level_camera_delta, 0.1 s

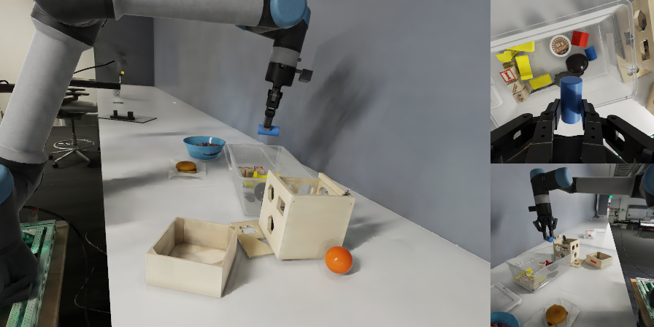R 74 139 800, -16 98 -8, -12 -9 -99, 26. Camera 367, 3 31 95, 100 -8 0

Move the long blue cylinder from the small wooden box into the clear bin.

R518553547508495499474
